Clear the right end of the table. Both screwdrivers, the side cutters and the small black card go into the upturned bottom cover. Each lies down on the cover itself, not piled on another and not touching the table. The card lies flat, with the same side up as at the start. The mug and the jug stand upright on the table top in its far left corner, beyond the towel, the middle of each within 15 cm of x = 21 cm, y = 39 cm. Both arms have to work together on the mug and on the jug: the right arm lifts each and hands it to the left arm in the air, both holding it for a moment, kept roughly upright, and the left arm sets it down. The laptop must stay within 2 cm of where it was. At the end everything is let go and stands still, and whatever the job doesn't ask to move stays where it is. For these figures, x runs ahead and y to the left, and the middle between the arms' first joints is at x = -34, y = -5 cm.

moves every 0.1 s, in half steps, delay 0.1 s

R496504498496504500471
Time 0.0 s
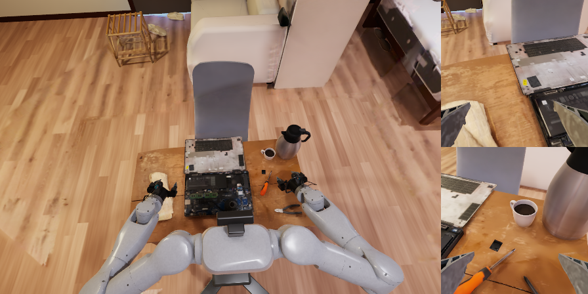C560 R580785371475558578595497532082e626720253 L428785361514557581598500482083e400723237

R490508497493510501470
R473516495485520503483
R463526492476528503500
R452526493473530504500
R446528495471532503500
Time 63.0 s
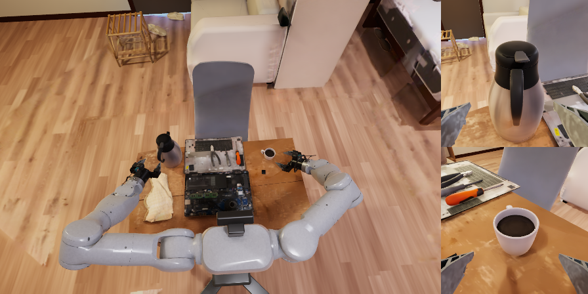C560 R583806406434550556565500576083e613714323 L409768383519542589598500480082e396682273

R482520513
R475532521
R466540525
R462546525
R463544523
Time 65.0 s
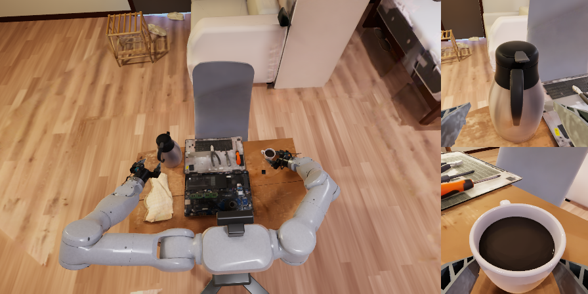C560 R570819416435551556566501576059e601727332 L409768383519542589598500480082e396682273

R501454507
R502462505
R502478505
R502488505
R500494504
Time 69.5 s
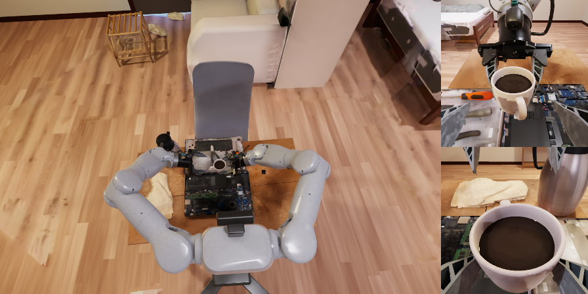C560 R494790383413549497497500600059e585703343 L479777382590542509509500400082e411697320

L533514502
L546522502
L555526499497504501500
L555526499e539502534
L547520504e537498528
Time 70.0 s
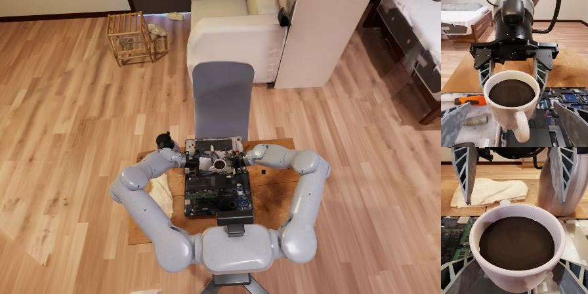C560 R494790383413549497497500600059e585703343 L487781382590542508509500400082e415698324

L536520501
L522512500
L513508500
L506504501500498500460
L504502502500500500460e509496505
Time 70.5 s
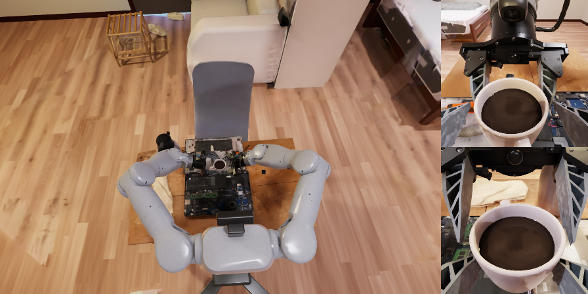C560 R494790383413549497497500600059e585703343 L496784383590542507508500400076e421698329

L500500500500500500460e509494505
L500500500500500500460
L500500500500500500460
L500500500500500500460
hold
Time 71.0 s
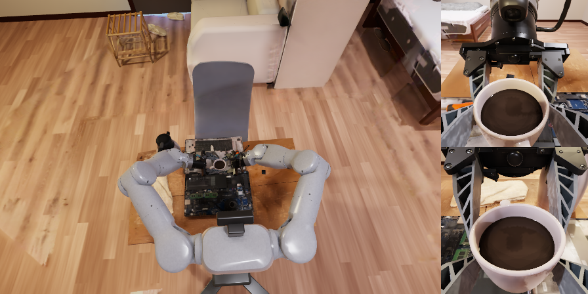C560 R494790383413550497497500600059e585703343 L496784383590542508509500400064e422698330

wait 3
R500500500500500500524
R500500500500500500524
R500500500501500498520
hold
hold
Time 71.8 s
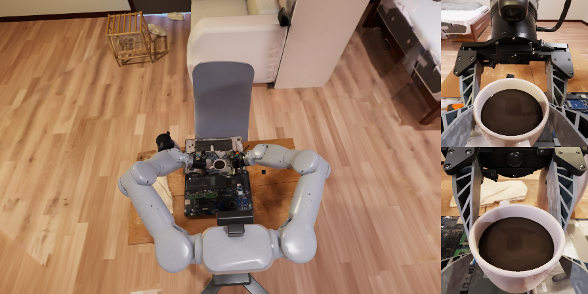C560 R494790383413550497497500600081e585703343 L496784383590542508509500400064e422698330

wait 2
R513496500
R527492501
R559490504499502497471 L489500499
R582492507499504493471 L479498498
R606510513499510477483 L454496498500496500490e486490488
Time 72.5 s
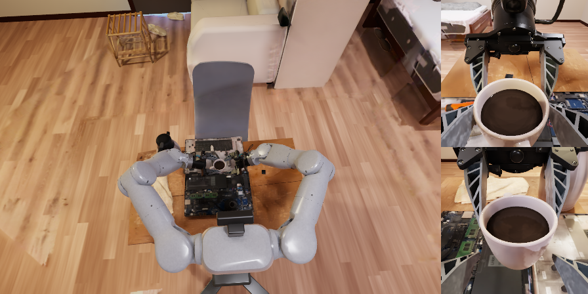C560 R502789383414552497497500600063e588700341 L495784382590542507508499400064e421698329

R617526514496514464500 L433494499502492501490e476488481
R621530514498514461500 L419502496502478501490
R623534515499514459500 L413506493501466498490
R624536513497516458500e523474478 L409510488498456499490
R624536513497516458500e519480481 L407510487500452500490
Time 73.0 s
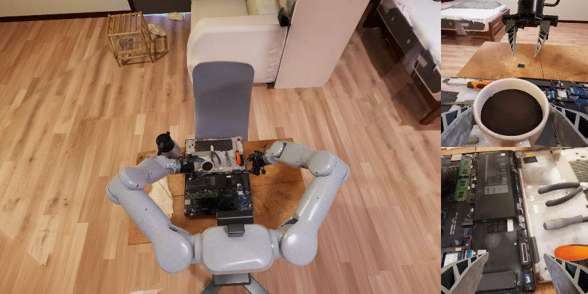C560 R532798386437577503508503600053e595692336 L477785381587542524526500403064e413695321

R616532511498516461500 L409508484501452498490
R612532511497514462500 L411508485499452497490e442502417
R579522508498508474500 L410510487499450497490e444508412
R552514509500506482500 L409508488502450496490
R522506505500504491500 L411510485501452498490
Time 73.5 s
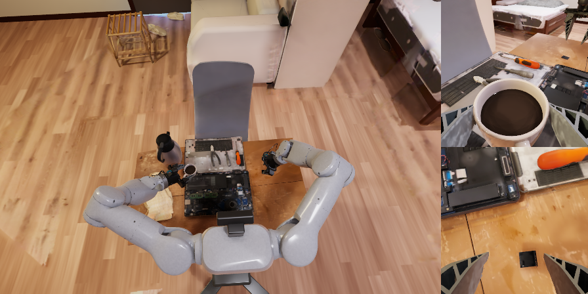C560 R558806387464593507520501598053e597688334 L454789378569542559565500424064e400693303

R505500503 L411510485501452498490
L413508486501452498490
L413510486501452498490
L413510486501452498490e485510451
L413512486501452498490e487512457
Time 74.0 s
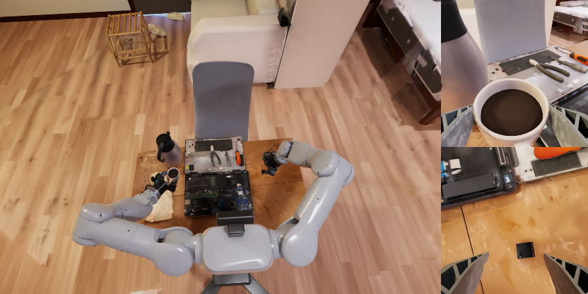C560 R560806388466594507521500598053e596688334 L430792375537542583591500459064e394695289

L412512497501456498490
L409516506501460498490
L401518520501464498490
L398522530501466498490
L408520542503474499490
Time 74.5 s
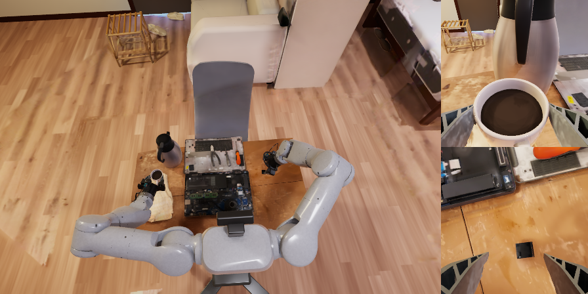C560 R560806388466594507521500598053e596688334 L406797376505542591600499495064e392700282

L439512527503484499490
L431510525503482499490e501518512
L454512523500488500490e504496540
L458520541499492502490
L450526557497492501490
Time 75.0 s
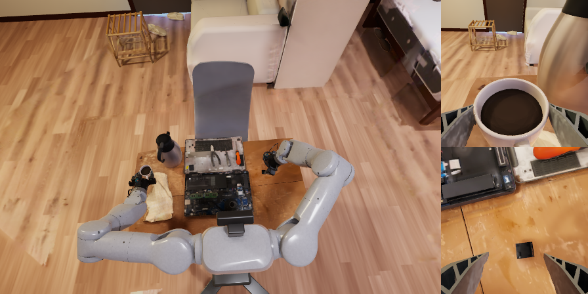C560 R560806388466594507521500598053e596688334 L389800384491541591599498511064e391709281

L454524580
L466524586501500503490
L475528582e548524606
L481530576e590512651
L494532551492502507490
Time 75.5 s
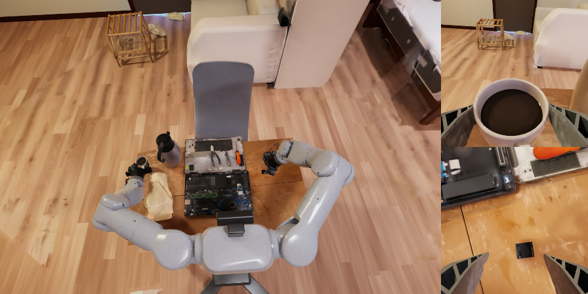C560 R560806388466594507521500598053e596688334 L379806402487541590599496516064e398712304

L499516529493504510490e576500592
L508500515498506508490e538498540
hold
hold
hold
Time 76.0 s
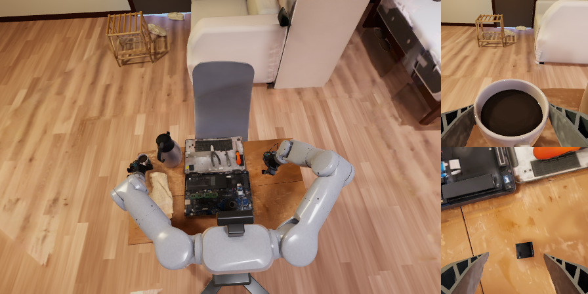C560 R560806388466594507521500598053e596688334 L379810408487544589599500515064e411712322

hold
L500500500498498499490
L500502500
L501504498496492498490
L500508496493486496490
L506508497493484496490
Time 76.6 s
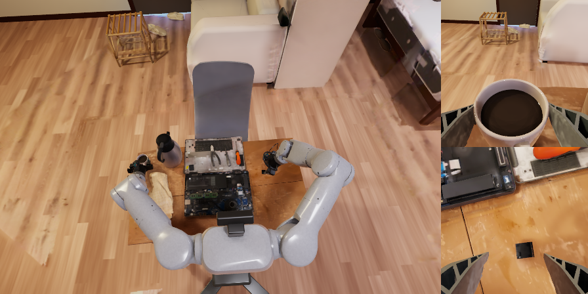C560 R560806388466594507521500598053e596688334 L378811407483546587598499519064e411711322

L506508497492484498490
L506512497495490497490e496496495
L504510500496494498490e491504491
L497512496499494497490
L498512499
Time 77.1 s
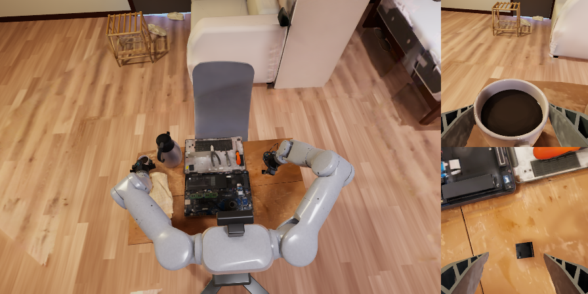C560 R560806388466594507521500598053e596688334 L380813407476550583596499529064e412710323

L496510498
L497506496
L498506495498500499520
L498506495498500499520
L498506495498500499516
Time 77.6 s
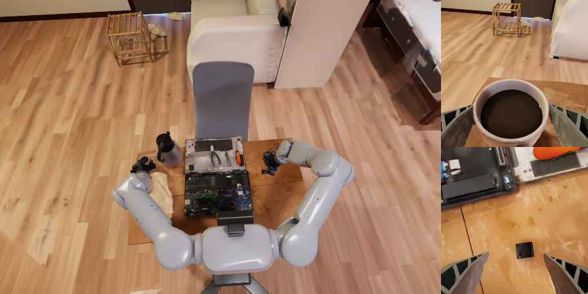C560 R560806388466594507521500598053e596688334 L380814407475550583596499529073e412711323

L498506495
L499504497
hold
hold
L503496490
L506492480
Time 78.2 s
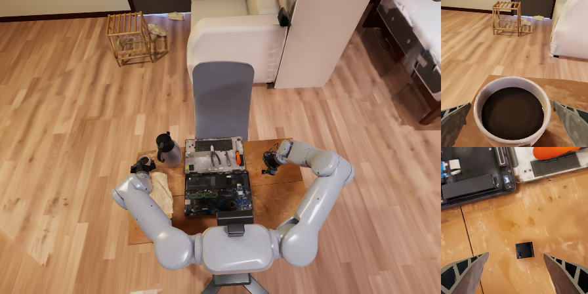C560 R560806388466594507521500598053e596688334 L380815406476550583596499529082e412710323

L510478460
L514466447
L514442447
L512420455
L508426472e482428457
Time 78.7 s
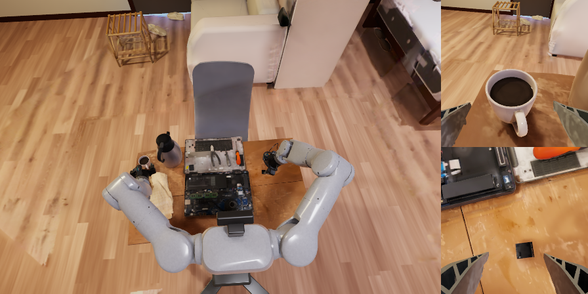C560 R560806388466594507521500598053e596688334 L383806395476551583596499528082e409700319

L502442483e483450459
L497470492
L498488499
hold
hold
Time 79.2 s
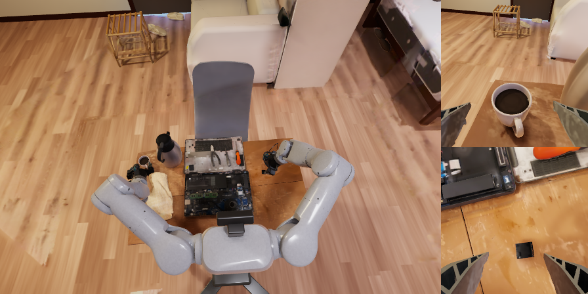C560 R560806388466594507521500598053e596689334 L384797392476550583596499529082e407690313

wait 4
R504518509500488500500
R508536515500478500500
R509562514501482498500
R507574508500486500500
R505562498498492499500
R504544493
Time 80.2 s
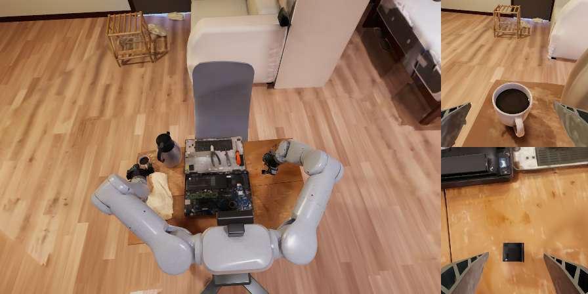C560 R561815392465594504508499600053e592697339 L384796392476550583596499529082e407690313

R500530496
R501524498
R501522498
R501520498
R501516498
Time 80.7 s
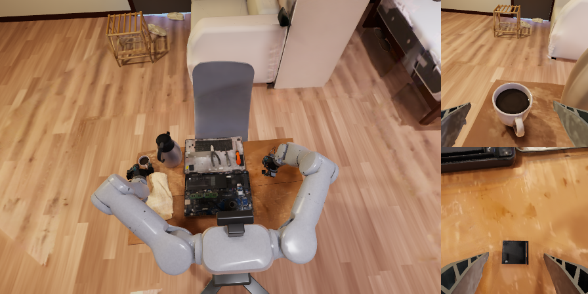C560 R562823391466594503507500600053e591703341 L384796392476550583596499529082e407690313

R501510498
R498506499500500500460
R499504497500500500460
R500504496500500500460
R500504496500500500474
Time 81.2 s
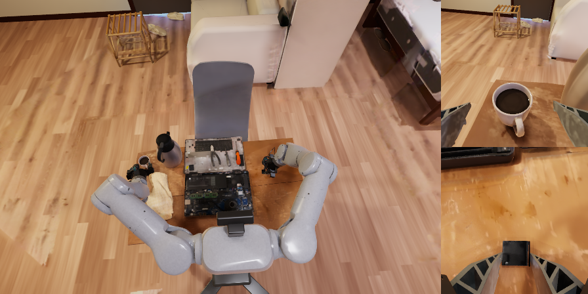C560 R562824392466594503507499600026e590704341 L384796392476550583596499529082e407690313

R502504496500500500474
R502504496498500499474
R500500496
R500494496
R499478497
R499464502
R500446504
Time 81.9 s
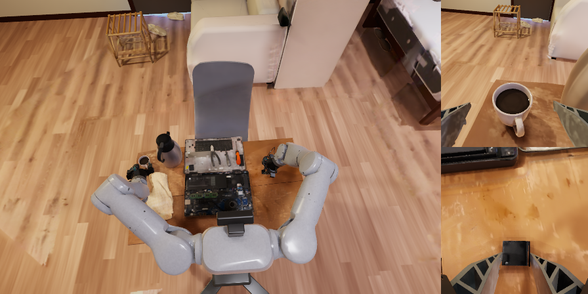C560 R561822391466594502507500600026e591702340 L384796392476550583596499529082e407690313

R501436503
R500444504
R500460504e517478484
R502480501e515492490
R499492502
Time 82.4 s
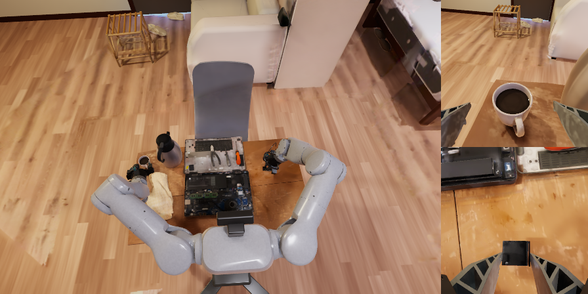C560 R561811391467594502507500600026e593694337 L384796392476550583596499529082e407690313

hold
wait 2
R483494502501506503490
R466492505501512503490
R425484510500526500490
R392478513500538500490
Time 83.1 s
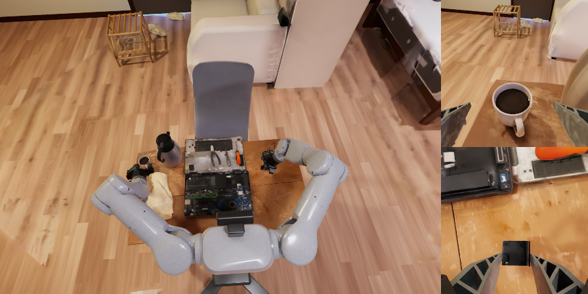C560 R557810392466594506516500599026e593693337 L384796392476550583596499529082e407690313

R367476512502540501490
R367482512500540500490
R362492509499540502490
R360502508499542502490e448534529
R360510504497542501490e439546531
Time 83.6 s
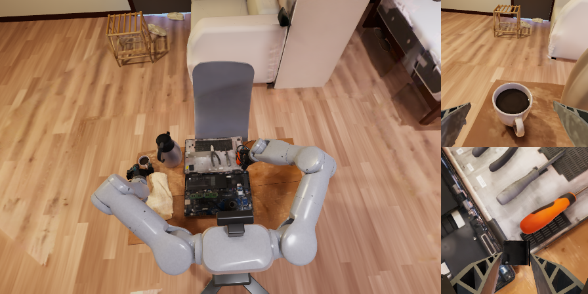C560 R526805397472594520555499584026e583693342 L384796392476550583596499529082e407690313

R361512506499542502490
R361514506500542500490
R359514505500542500490
R357514506499542502490
R357514506499542502490
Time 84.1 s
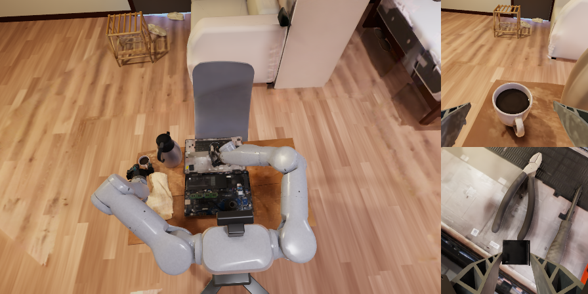C560 R493807401482594530585500553026e562704347 L384796392476550583596499529082e407690313

R383526504500534500490
R406540498500524500490
R448556495500512500490
R476564494
R497554496
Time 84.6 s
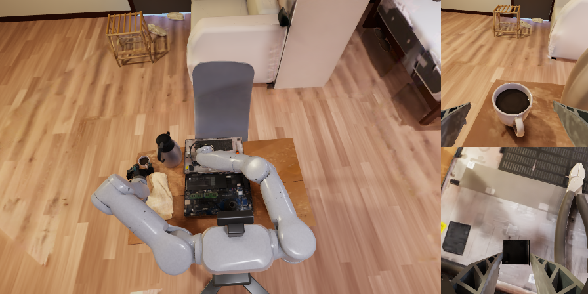C560 R471815403489594533595500532026e538718345 L384796392476550583596499529082e407690313

R500538496
R497522496e498526495
R499514497e502522496
R499510497497502501518
R504504502500502500518
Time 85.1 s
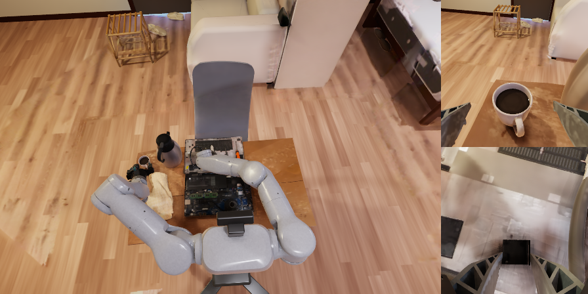C560 R471822402489594533595500532027e536725343 L384796392476550583596499529082e407690313

R500502500500502500515
hold
hold
hold
hold
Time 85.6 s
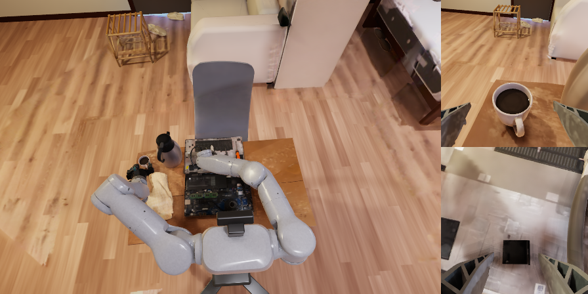C560 R471823402490594533595500531043e536725343 L384796392476550583596499529082e407690313

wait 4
R500482500
R500466500
R505436491502500501539
R510418481502500501539
R513414475502498501525
R516418474502498501506
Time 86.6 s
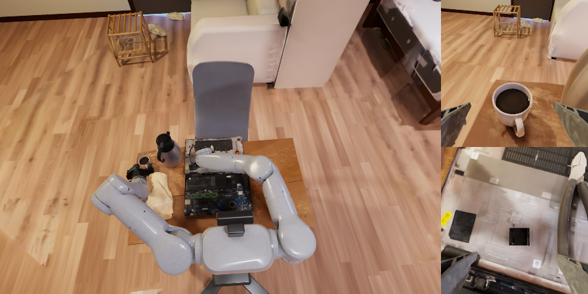C560 R472811398490594532595500531078e542717346 L384796392476550583596499529082e407690313

R512442481
R507460490
R506480497e517498502
R502490501e511506501
hold
